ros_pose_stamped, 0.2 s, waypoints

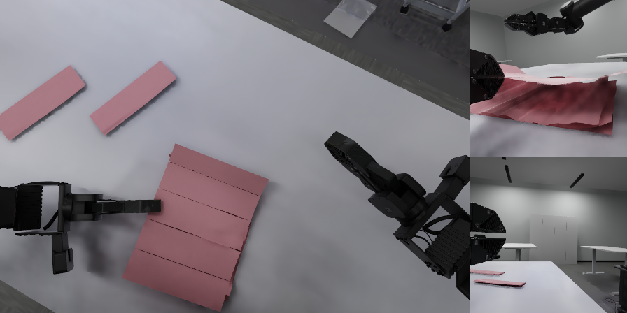R 459 -147 193, 28 96 -1, 0 -1 -100, 8. L 209 103 51, 48 -86 -17, -3 17 -98, 1. Camera 270 -54 748, 15 8 -98, 47 -88 0
right_pose: {position: {x: 0.4586, y: -0.1473, z: 0.1926}, orientation: {x: -0.702, y: 0.099, z: -0.100, w: 0.698}}
right_gripper: {position: 0.0080}
left_pose: {position: {x: 0.2093, y: 0.1025, z: 0.0515}, orientation: {x: -0.172, y: 0.744, z: -0.620, w: 0.180}}
left_gripper: {position: 0.0014}

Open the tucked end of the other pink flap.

right_pose: {position: {x: 0.4586, y: -0.1470, z: 0.1927}, orientation: {x: -0.702, y: 0.099, z: -0.099, w: 0.698}}
right_gripper: {position: 0.0075}
left_pose: {position: {x: 0.2105, y: 0.1019, z: 0.0468}, orientation: {x: -0.172, y: 0.743, z: -0.620, w: 0.182}}
left_gripper: {position: 0.0000}
